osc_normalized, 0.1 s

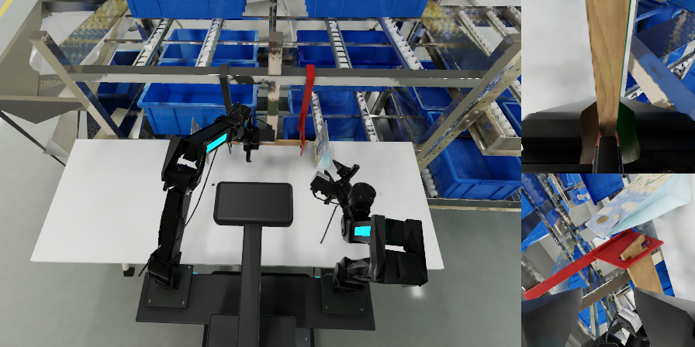R 338 -227 189, 93 25 -26, -34 41 -85, 47. L 497 12 87, 32 -44 -84, 94 -1 35, 8. Camera -115 -28 1004, 46 3 -89, 3 -100 -1

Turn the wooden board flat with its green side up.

[0.000, 0.000, 0.000, 0.000, 0.000, 0.000, -0.09, 0.000, 0.000, 0.000, 0.002, -0.002, 0.006, 1.00]
